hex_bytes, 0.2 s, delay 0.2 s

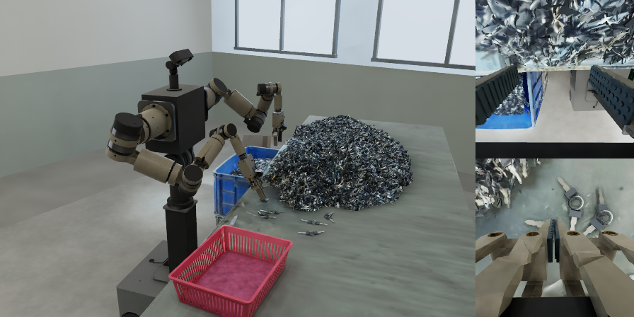R 104 765 1630, 43 89 -14, -33 0 -95, 2. L 223 733 2244, 2 100 -3, -36 -2 -93, 76. Camera 820, 0 34 94, 100 0 0

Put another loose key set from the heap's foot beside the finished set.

7DA80F85D800800800FFF800800800800800800000
